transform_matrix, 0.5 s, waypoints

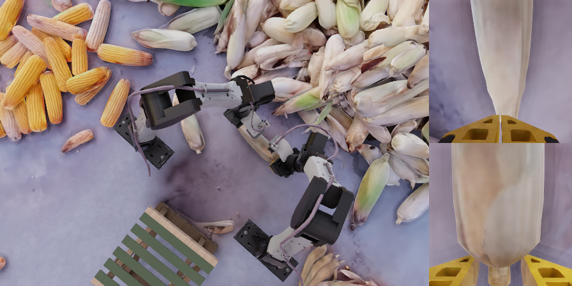R 256 -119 35, -18 37 -91, 97 -9 -23, 31. L 279 71 89, -5 -19 -98, -99 13 3, 0. Camera 78 4 1186, 7 8 -99, 66 -75 -1
right matrix: 0.161 0.970 -0.180 0.256 0.926 -0.085 0.369 -0.119 0.343 -0.226 -0.912 0.035; gripper: 0.031
left matrix: -0.119 -0.991 -0.054 0.279 -0.973 0.127 -0.194 0.071 0.199 0.029 -0.979 0.089; gripper: 0.000

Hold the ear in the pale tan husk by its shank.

right matrix: 0.098 0.995 0.016 0.255 0.933 -0.097 0.347 -0.148 0.346 -0.019 -0.938 0.040; gripper: 0.000
left matrix: -0.123 -0.991 -0.043 0.280 -0.972 0.129 -0.196 0.065 0.200 0.018 -0.980 0.083
